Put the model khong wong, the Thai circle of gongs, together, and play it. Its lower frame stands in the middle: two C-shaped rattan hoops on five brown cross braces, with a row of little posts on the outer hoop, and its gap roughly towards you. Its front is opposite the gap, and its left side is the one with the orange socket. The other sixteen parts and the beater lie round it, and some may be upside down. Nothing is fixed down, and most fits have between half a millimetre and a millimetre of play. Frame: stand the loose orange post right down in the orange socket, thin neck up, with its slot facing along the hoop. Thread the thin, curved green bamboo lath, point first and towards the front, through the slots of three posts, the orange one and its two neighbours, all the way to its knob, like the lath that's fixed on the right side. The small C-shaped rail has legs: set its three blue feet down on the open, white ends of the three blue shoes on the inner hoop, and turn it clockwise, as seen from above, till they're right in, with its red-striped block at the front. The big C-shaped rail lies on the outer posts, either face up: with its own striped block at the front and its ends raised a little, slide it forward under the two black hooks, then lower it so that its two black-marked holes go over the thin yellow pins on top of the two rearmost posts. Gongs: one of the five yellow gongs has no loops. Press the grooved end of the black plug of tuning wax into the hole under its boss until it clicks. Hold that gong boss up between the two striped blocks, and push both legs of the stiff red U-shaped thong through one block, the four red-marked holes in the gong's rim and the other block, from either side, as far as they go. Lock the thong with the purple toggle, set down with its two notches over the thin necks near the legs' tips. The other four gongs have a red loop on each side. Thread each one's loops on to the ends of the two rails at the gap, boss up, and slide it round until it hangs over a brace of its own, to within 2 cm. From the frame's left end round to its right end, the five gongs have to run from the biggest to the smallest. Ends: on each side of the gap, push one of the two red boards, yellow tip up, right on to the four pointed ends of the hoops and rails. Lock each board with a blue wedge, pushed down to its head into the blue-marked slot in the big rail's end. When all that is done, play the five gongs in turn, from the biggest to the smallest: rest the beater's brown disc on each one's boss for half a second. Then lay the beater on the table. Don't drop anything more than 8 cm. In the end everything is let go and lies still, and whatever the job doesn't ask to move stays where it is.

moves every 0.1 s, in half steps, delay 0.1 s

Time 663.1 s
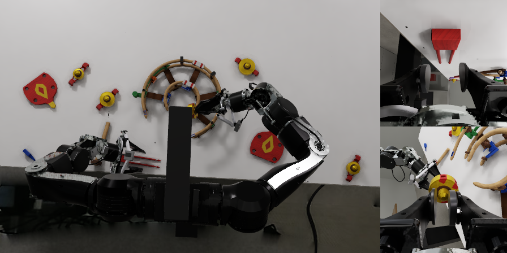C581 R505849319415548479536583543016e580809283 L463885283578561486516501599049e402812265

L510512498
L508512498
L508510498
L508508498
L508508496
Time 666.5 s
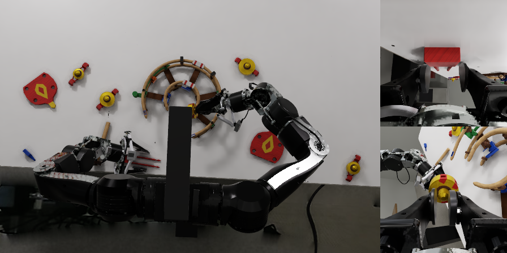C581 R505849319415548479536583543016e580809283 L466889283580559487516500599049e406817265

L496496496
L498496496500500500460
L498496498500500500460
L498496498500500500464
L498496498498500500473
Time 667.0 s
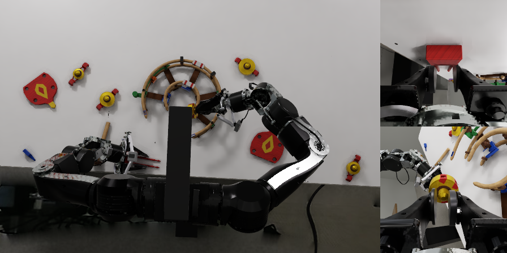C581 R505849319415548479536583543016e580809283 L465889283579560487516500599027e405817265

L498498500500500500473
L500498502500500500473
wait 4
R500490500
R500478500
R502468502
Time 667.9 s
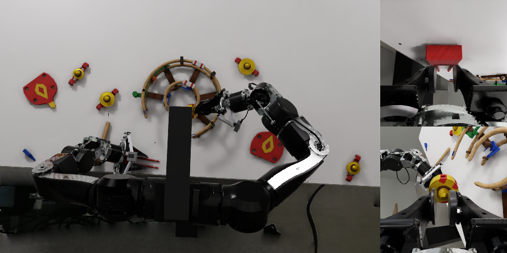C581 R504848318415547478535584542016e581808283 L465889282579560486516501599027e405816264

R504464506
R504464508
R504472508
R504486506
R502494506
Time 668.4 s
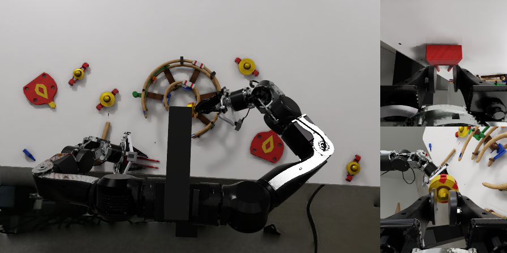C581 R505842318415547478535583543016e582806283 L465889282579560486516501599027e405816264

R502498504
R502498504
R502498504
R502498504
R502498504
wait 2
R496496504500502502490e500500500
R484486511496508510490e496502502
R469470523495514522490e492506506
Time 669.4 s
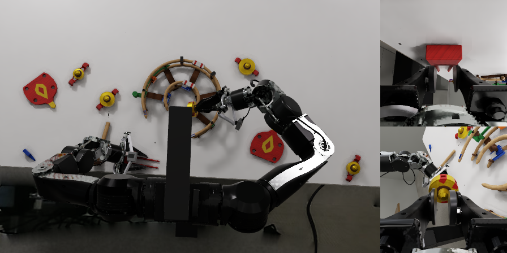C581 R504840320413545480534584541016e582806283 L465889282579560486516501599027e405816264

R457458536491522530490e486510511
R448446548488528539490e481514515
R447438562482532545490e475516519
R451436576478538549490e471518521
R462436590474544551490e467518521
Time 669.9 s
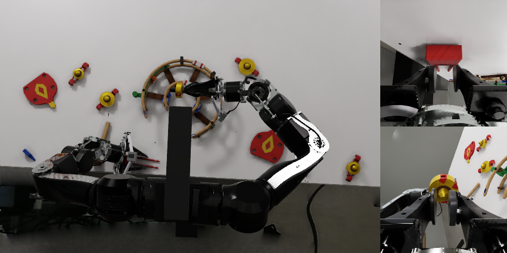C581 R494826334401511503511597523016e578808286 L465889282579560486516501599027e405816264

R474440599470548553490e465518521
R486454607464552552490e463518522
R499470608460552548490e461518522
R508490604458552544490e459516522
R516510599456552540490e459516522
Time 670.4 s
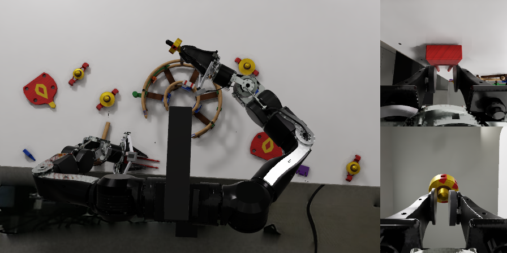C581 R494815362417478551472596495016e570812291 L465889282579560486516501599027e405816264

R520530587453548536490e459514520
R521544573453544532490e461514518
R518554557455540526490e463512516
R514560541457534522490e467510513
R507556528461528518490e470508511
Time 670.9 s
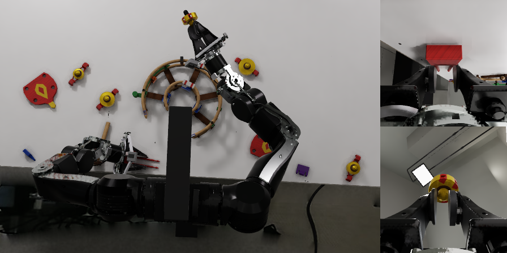C581 R502827380451491587442577475016e563815294 L465889282579560486516501599027e405816264

R503550518469522513490e474506509
R498536508478514509490e480504507
R496522504488508504490e486502505
R494506500e492502502
R494498500
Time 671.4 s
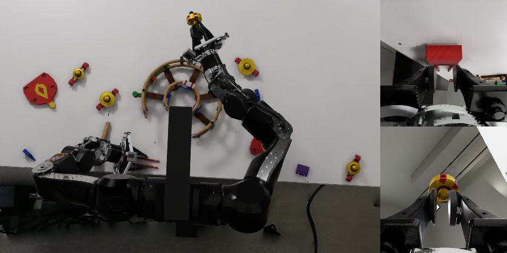C581 R504836383463505593433568469016e559816295 L465889282579560486516501599027e405816264

R494496500
R494496500
R494496500
R496496500
R496496500
hold
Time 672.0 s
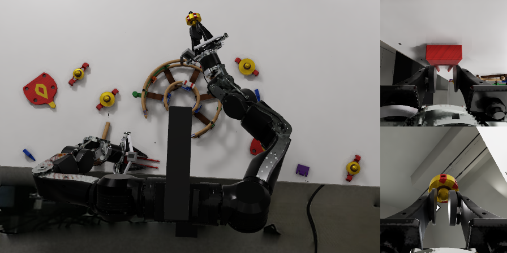C581 R503836383463505593433567469016e558816296 L465889282579560486516501599027e405816264

hold
R502500502500502502490e498500502
R512504509492510504490e496498504
R525514517482520507490e492494508
R533520523474528511490e487490515
R539526522469536513490e483488519
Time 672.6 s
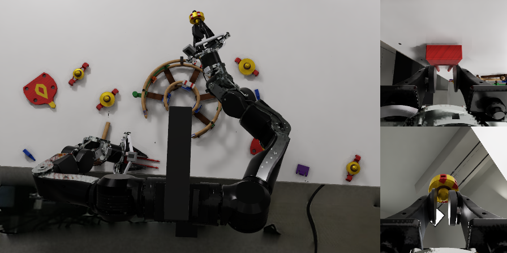C581 R507839385474513596426561471016e557815297 L465889282579560486516501599027e405816264

R541534516461540516490e479484521
R534542505453542518490e477482523
R526548489447542520490e473480525
R513550471443540522490e473478525
R498548454439538523490e473476525
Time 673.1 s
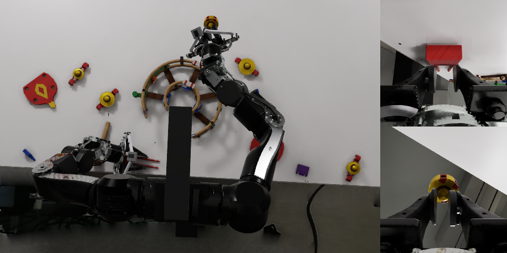C581 R517852383504553585409537481016e551811302 L465889282579560486516501599027e405816264

R483542439435534523490e471474525
R467530427435526523490e471474523
R459518420439522521490e473476521
R455506420443518518490e475478517
R453498424449512518490e479480515
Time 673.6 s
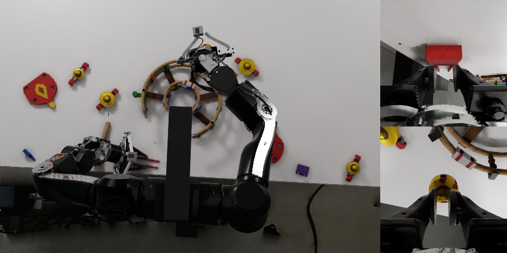C581 R509860362506593536401509493016e545805307 L465889282579560486516501599027e405816264

R455490436457508516490e483482513
R468488451466504511490e486486509
R481490471480502507490e492492506
R491496486492500502490e498496502
R498500494
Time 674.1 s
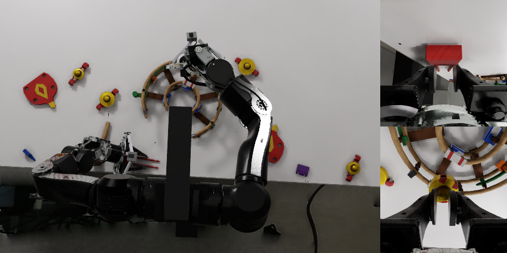C581 R503858354500598518400501495016e543803309 L465889282579560486516501599027e405816264

R498502496
R498502496
R500502494
R500502494
hold
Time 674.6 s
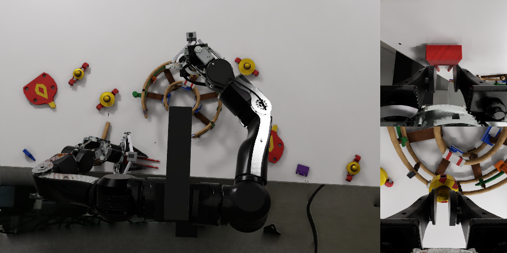C581 R503858354500598518400501495016e542803309 L465889282579560486516501599027e405816264

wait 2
R500522500e494512494
R500564500e481532487
R500580496e477538483
R497556486e485528487
R496520490
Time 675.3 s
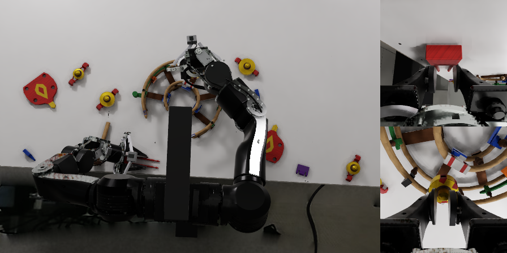C581 R504870352500599516400501495016e540807307 L465889282579560486516501599027e405816264

R496500502
R498498504
hold
hold
hold
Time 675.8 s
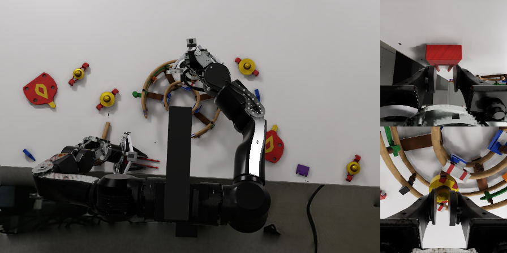C581 R503869353500599516400501495016e539808307 L465889282579560486516501599027e405816264

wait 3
R500502500
R500504500
R498506500
R500508500
R500508498500500502490
R500508498
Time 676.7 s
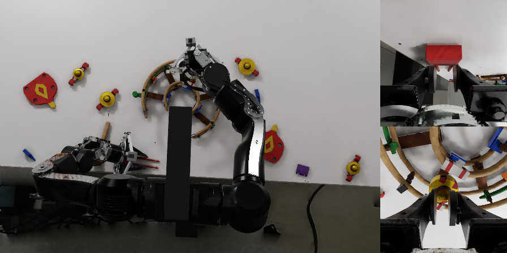C581 R503870354499598517400500495016e538808307 L465889282579560486516501599027e405816264

R502508498
R502508498
R502508498
R502506498
R500504496
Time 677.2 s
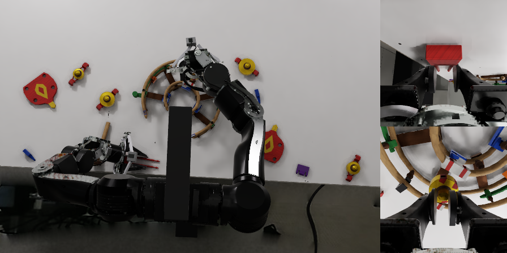C581 R503870354499598518400500494016e538808307 L465889282579560486516501599027e405816264

R500504496
R500504496
R502502498
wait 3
L496488500
L494476500
L490470500
L488470501
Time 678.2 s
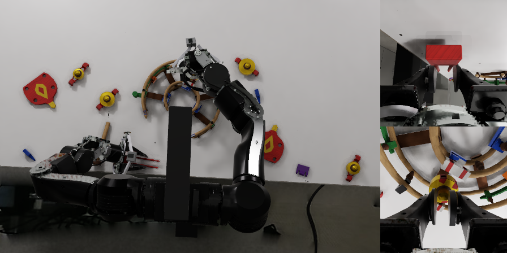C581 R503871354499598518400500494016e538808307 L465886282579560486517501599027e404814264

L488470501
L492480500
L490480500
L492474500
L490468500
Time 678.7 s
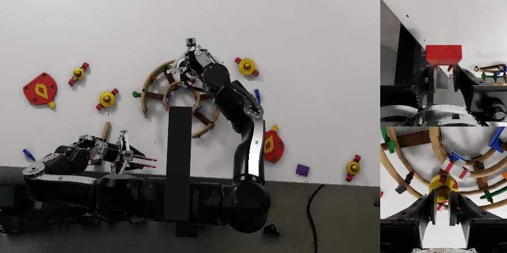C581 R503871354499598518400500494016e538808307 L463880282579560486517501599027e401809263

L488470501
L488470503
L490480502e490476506
L494490502e494484508
L496498500
